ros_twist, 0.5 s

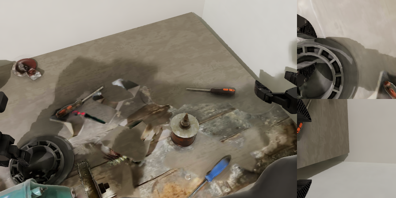R 474 -221 132, 94 15 -30, 16 -99 -1, 105. L 383 576 36, 17 -3 -98, -18 -98 0, 47. Camera -42 267 784, 61 -12 -79, -19 -98 0

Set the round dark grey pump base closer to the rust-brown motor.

right_twist: {linear: {x: 0.000, y: 0.000, z: 0.000}, angular: {x: 0.00, y: 0.00, z: 0.00}}
right_gripper: {position: 0.105}
left_twist: {linear: {x: -0.001, y: -0.001, z: -0.004}, angular: {x: 0.00, y: 0.00, z: 0.01}}
left_gripper: {position: 0.000}
